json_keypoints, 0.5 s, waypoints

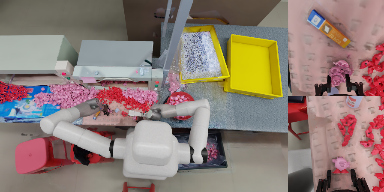R 241 100 17, 5 50 -87, 100 -8 1, 44. L 287 357 27, 3 -19 -98, 96 27 -3, 32. Camera 21 40 1277, 32 2 -95, 6 -100 1
{"right": {"points": [235.9, 41.1, 121.0, 209.4, 103.0, 16.6, 273.3, 97.9, 17.1]}, "left": {"points": [283.6, 380.0, 145.1, 312.0, 364.2, 26.7, 262.1, 350.0, 28.0]}}

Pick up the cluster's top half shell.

{"right": {"points": [236.3, 40.9, 121.7, 209.0, 103.0, 17.2, 276.1, 97.7, 18.2]}, "left": {"points": [283.9, 380.0, 145.9, 305.9, 362.5, 27.7, 269.3, 352.0, 28.5]}}
